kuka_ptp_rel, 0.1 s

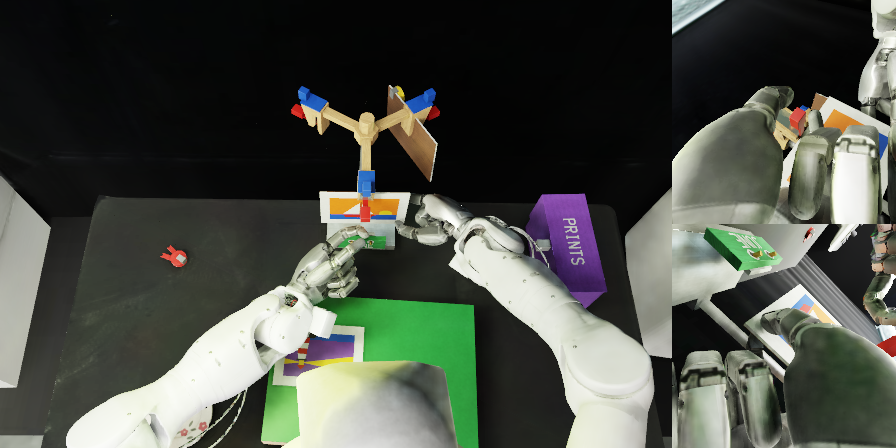R joints 80 -27 -14 51 -48 -6 16, 612 -59 126, 4 82 -56, -99 10 8, 2, tips -41 -92 191, -38 -99 191, -22 -77 99, -1 -79 92, 17 -86 81. L joints 48 -39 22 89 -6 -5 12, 514 10 236, 24 -83 50, 70 -21 -68, 28, tips -45 80 196, -44 116 196, -20 76 100, 0 78 94, 19 84 83. Camera 49 44 1232, 45 1 -90, 2 -100 -1

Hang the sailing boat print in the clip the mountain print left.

R: PTP_REL {A1 0.42, A2 -0.87, A3 0.14, A4 1.78, A5 -0.16, A6 -1.04, A7 -0.59}
R: GRIP(0.0)
L: GRIP(28.2)
